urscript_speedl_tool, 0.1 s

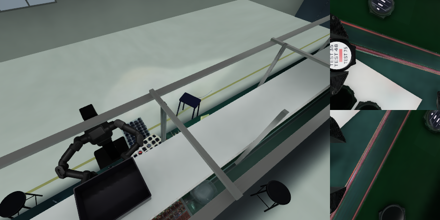R -708 2018 486, 30 94 -16, -48 0 -88, 71. L -506 2017 607, -22 94 -26, -75 1 66, 54. Camera 2054, 0 78 63, 100 0 0

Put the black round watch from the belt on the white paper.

speedl(in_tool([0.045, 0.264, 0.014, -0.40, 0.01, 1.08]), a=5) # right
rq_move(87) # right
speedl(in_tool([0.039, 0.264, 0.011, -0.29, 0.00, 0.84]), a=5) # left
rq_move(144) # left
